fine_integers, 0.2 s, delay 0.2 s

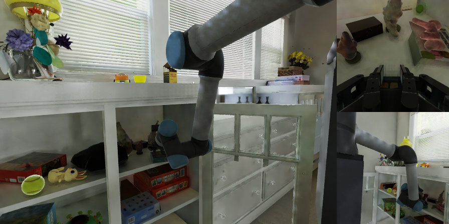R 729 -189 35, 63 -51 -58, -63 -78 0, 30. Camera 120 539 349, 59 -80 -11, -81 -59 -2
72937,-18878,3454,24047,-8520,12345,2982

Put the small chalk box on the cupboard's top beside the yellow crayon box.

71458,-17906,3751,24031,-8512,12392,2997
